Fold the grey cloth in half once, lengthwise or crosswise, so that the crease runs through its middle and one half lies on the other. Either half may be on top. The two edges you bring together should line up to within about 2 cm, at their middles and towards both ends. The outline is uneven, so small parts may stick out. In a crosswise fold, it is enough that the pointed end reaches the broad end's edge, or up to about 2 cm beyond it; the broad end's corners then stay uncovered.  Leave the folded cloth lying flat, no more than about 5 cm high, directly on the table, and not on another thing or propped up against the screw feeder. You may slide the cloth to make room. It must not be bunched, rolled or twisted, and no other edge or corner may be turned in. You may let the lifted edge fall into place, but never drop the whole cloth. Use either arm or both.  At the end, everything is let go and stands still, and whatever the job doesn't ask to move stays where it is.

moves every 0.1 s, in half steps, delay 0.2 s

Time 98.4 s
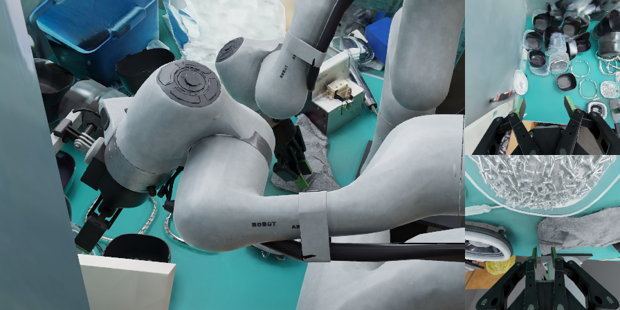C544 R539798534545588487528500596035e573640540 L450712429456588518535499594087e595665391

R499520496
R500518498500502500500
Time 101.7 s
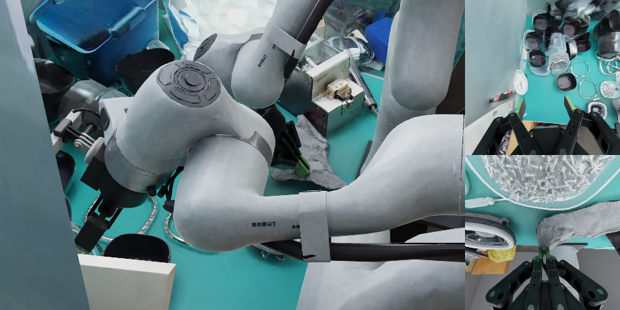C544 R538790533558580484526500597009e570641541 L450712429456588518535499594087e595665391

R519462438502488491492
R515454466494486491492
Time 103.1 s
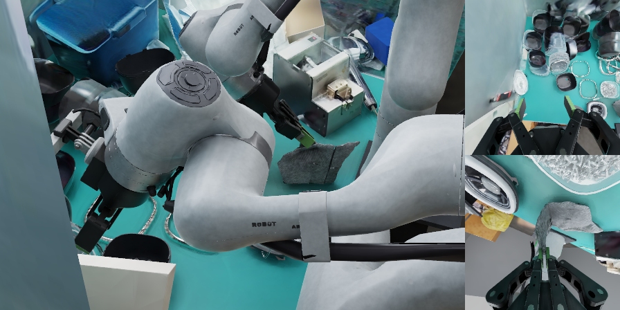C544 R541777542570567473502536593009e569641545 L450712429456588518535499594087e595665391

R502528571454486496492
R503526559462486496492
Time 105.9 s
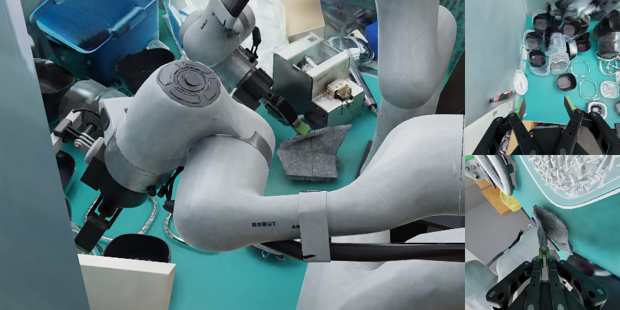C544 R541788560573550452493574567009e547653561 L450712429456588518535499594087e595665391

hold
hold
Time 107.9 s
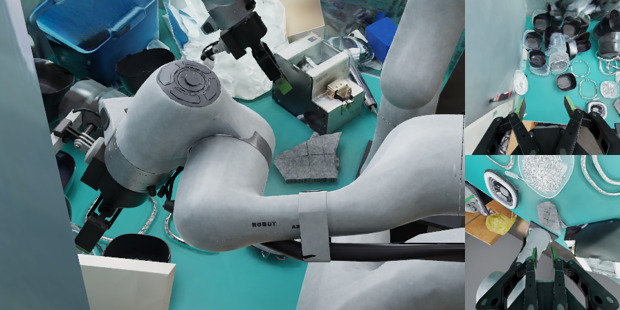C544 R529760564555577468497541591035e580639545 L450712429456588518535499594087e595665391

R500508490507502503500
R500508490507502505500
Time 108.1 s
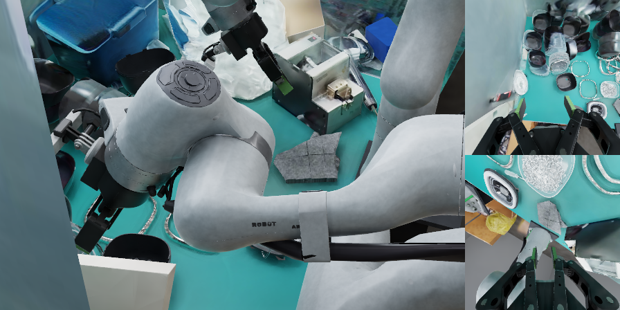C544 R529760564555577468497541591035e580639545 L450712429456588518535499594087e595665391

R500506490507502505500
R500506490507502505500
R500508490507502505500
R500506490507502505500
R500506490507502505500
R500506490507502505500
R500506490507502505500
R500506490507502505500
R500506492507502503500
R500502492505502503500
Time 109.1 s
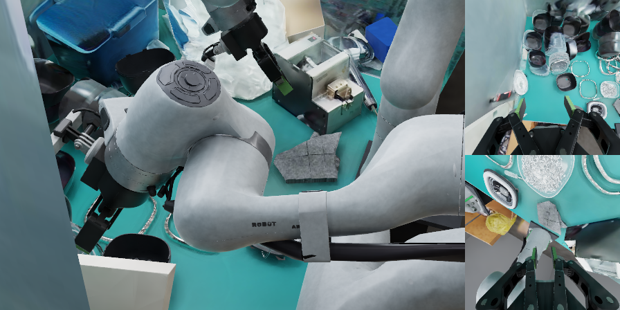C544 R529760564555577468497540592035e580639545 L450712429456588518535499594087e595665391

R501498496
hold
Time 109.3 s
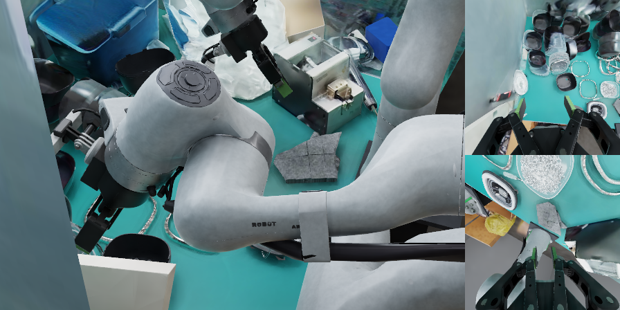C544 R529761563555577469498539592035e581639545 L450712429456588518535499594087e595665391

hold
hold
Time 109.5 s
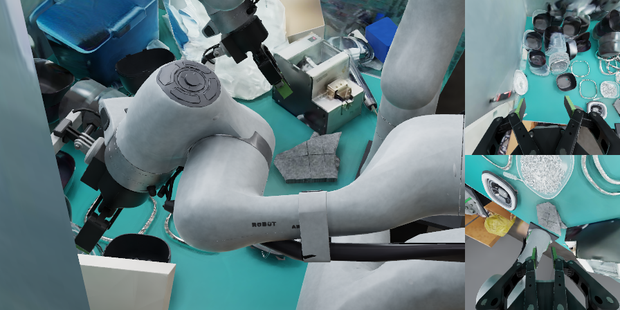C544 R529761563555578469498538592035e581639545 L450712429456588518535499594087e595665391

hold
hold
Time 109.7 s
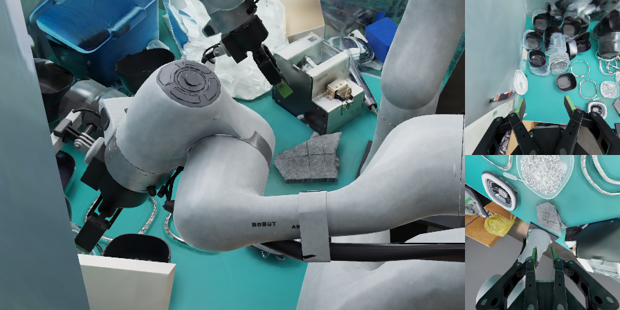C544 R529761563554578469498538592035e582639545 L450712429456588518535499594087e595665391

hold
hold
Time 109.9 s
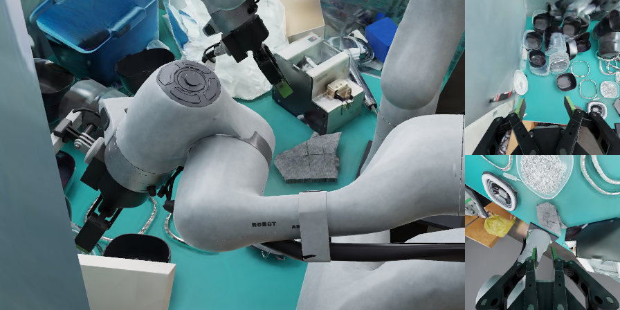C544 R529761563554578470498538593035e582639544 L450712429456588518535499594087e595665391

done
